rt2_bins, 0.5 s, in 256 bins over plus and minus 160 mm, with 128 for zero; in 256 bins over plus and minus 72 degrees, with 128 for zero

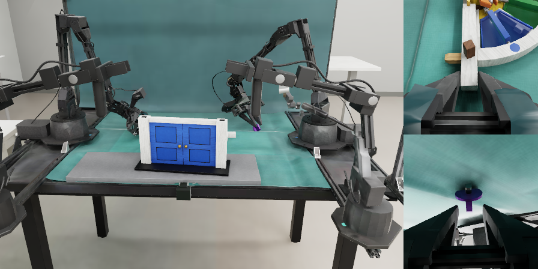R 118 -258 25, -45 -46 -76, 70 -71 1, 26. L 17 143 14, 3 -83 -56, -100 -3 -1, 19. Camera -1175 -92 477, 93 4 -36, 5 -100 0

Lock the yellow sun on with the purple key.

0 126 126 123 128 128 128 154 128 128 128 128 128 128 207
